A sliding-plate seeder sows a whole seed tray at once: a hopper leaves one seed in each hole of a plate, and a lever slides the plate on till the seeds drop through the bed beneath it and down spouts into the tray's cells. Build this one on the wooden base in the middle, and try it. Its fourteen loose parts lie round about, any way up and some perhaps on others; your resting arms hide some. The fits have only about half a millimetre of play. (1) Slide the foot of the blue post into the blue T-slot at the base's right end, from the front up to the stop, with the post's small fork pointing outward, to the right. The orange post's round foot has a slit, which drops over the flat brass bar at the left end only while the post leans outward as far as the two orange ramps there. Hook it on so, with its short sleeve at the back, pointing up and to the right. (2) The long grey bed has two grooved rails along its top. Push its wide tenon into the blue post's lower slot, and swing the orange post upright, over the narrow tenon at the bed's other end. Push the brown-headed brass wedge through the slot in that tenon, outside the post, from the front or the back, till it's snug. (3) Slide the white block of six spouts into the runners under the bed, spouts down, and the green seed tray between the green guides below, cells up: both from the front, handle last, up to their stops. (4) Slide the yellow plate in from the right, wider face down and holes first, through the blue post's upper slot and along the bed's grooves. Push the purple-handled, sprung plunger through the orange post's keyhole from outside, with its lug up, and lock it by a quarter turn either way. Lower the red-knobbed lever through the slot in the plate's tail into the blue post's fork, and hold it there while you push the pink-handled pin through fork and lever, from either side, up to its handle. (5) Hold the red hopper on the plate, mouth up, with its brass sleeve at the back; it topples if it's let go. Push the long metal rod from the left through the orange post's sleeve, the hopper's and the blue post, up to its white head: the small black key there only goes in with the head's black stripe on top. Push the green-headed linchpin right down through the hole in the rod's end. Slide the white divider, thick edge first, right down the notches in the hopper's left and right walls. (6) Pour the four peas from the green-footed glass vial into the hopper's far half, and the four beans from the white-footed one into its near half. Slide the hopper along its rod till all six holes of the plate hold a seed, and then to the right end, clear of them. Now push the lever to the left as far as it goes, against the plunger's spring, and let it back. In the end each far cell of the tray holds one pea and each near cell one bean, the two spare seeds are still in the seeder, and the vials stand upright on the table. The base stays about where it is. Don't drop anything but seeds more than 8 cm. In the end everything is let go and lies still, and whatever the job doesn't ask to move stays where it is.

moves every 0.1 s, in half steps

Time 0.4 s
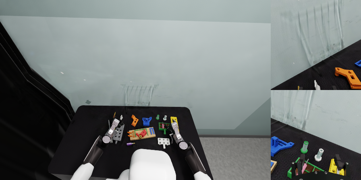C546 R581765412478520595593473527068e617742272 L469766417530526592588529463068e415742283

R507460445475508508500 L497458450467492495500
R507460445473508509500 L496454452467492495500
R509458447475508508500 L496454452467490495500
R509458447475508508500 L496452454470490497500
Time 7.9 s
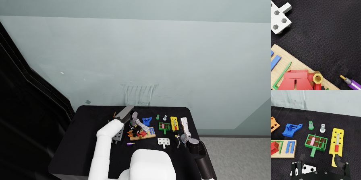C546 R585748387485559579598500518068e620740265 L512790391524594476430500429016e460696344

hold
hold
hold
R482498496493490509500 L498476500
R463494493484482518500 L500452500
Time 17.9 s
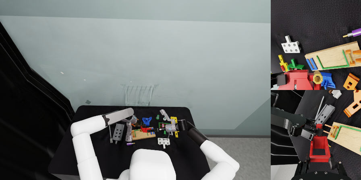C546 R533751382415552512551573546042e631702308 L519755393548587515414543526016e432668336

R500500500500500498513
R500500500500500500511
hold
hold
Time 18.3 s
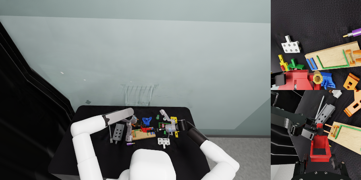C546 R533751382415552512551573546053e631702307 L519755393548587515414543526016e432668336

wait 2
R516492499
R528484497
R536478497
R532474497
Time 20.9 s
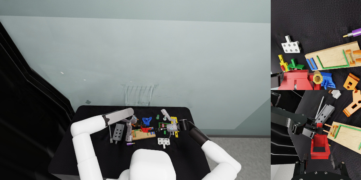C546 R535750382415552512551572546053e632701307 L519755393548587515414543526016e432668336

R490510501e495492511
R488512501e495492511
R490508501
R494504503500500500460
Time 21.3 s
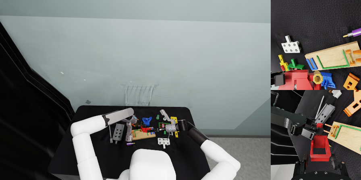C546 R533751382415552512551573546053e631700308 L519755393548587515414543526016e432668336

R498502502500500500460
R500502502500500500460
R498502500500500500460
R498502500500500500460
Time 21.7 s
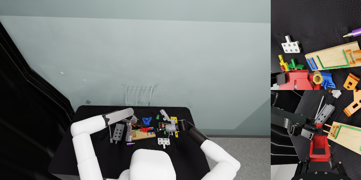C546 R533751382415552512551573546042e631700308 L519755393548587515414543526016e432668336

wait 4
L500500500500502500515
L500500500500502500515
L502500500500500500513
hold
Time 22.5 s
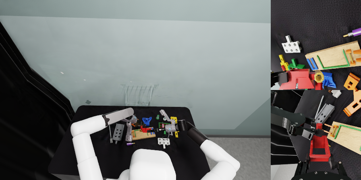C546 R533752382416552512551572546042e631700308 L519755393548587515414543526029e431667336

hold
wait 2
L485480495
L475458492
L467442495
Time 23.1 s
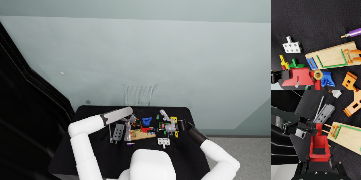C546 R533751382415552512551573546042e631700308 L517750392547587514414543527030e429665334

L467442495
L480462498
L494484501
hold
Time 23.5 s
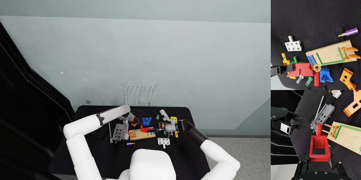C546 R533751382415552512551573546042e631700307 L513744391547587514414543527030e425663331

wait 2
R524510496508506495490 L488500499493486493500
R545522490515514491490 L480502496487474485500
R563534482517518486490 L472508497487470485500
R562536476519518486490 L473510494487474487500
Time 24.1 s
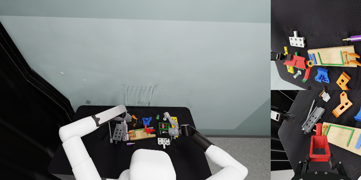C546 R542755381421556526560563548042e637699299 L510744391553583516415552509030e421664328

R550530479515516491490 L479510494489480491500
R550532477513516491490 L480510496489480491500
R558536478517518488490 L479510494487478489500
R552532479515516489490 L479510494489480491500
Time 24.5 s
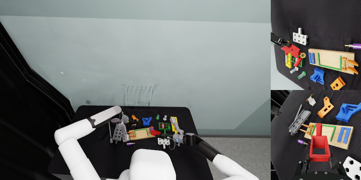C546 R553761378430557542571552547042e642696287 L507745390556581518419558492030e416666325

R552532477513516489490 L481508494489480489500
R556534479517518488490 L479508494487478487500
R552534479513516489490 L480510496489480491500
R550534475513514489490 L479510494489480491500
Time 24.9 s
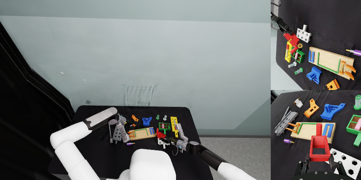C546 R563766375439557555579543544042e644693279 L504746389559578520425563478030e412668323

R556532479519516488490 L479508492487476487500
R552534477513516491490 L479510494489480489500
R550536475511516491490 L481510494489480491500
R556534479517518488490 L481508494487476489500
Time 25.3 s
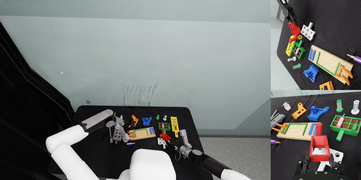C546 R574771373450553569586531540042e645690273 L501746388562575523435566463030e407670319

R550534477513516489490 L481510494489480489500e476522480
R550536475513516489490 L479510494489480489500e476524478
R556534479517518488490 L479508494487478487500
R552536477513516491490 L483506494489480491500
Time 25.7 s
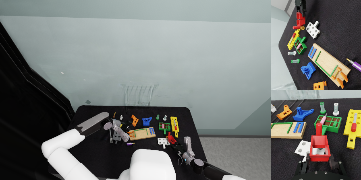C546 R587777369465546582594518530042e645691271 L496748387565571527448567447030e402674314

R552536477513516489490 L484508496489480491500
R554536479517518488490 L481508494489478487500
R548536479513516491490 L479510494489480489500
R548540477513514491490 L479510492487478489500
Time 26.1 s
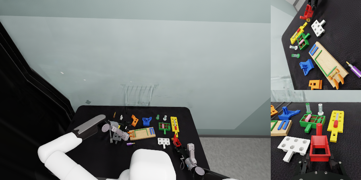C546 R597783366479538590598507520042e644694272 L493749386566568531462566435030e399676310

R554538481517518488490 L477508494487474487500
R540536480511514491490 L481508494491480491500
R523532484504506496490 L481510494489480489500
R523530490504504498490 L477508494485474485500
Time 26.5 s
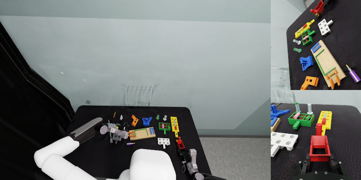C546 R605789363488532594599501512042e643700274 L490749386566566536479563425030e396678305

R518528494e496524496 L471512493482468484500
R504526496e496522496 L473512490482468484500
R498514496 L471512491482470484500
R498506498 L471512491484470483500
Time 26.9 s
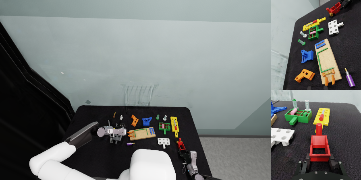C546 R607793363489531594599500512042e643703274 L485750385565563542501555417030e393681299

L471512491484468483500
L473512490483468486500
L473512490483468486500
L473510490484470483500
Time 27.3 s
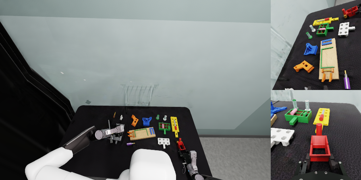C546 R607793363489531594599500512042e642703274 L479752383561560551529542414030e390683292

L471512491484470483500
L471512491482468484500
L471512491482468484500
L471512491483470486500
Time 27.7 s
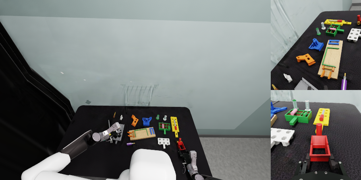C546 R607792363489531594599500512042e642703274 L474753382557560557552527419030e389685286

L471512491483470486500
L473510490485470485500
L483508494491482491500
L485508493491484493500
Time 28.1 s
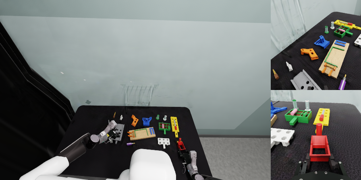C546 R607792363489531594599500512042e642703274 L469754381552560561567515428030e388686282

L483508494489482491500
L483510494489482491500
L487508495493488495500
L489508495493488495500
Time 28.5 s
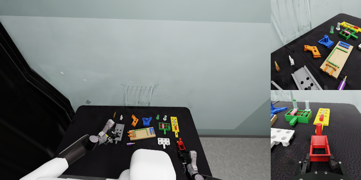C546 R607792363489531594599500512042e642703274 L467755381549561563576507435030e388686279

L485508495491486493500
L483508494491484491500
L487506495493486493500
L494506497496494498500
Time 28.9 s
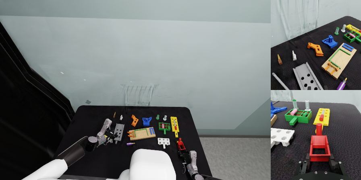C546 R607792363489531594599500512042e642703274 L464756380546561564581500442030e388687278

L498504496
hold
hold
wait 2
R500506500
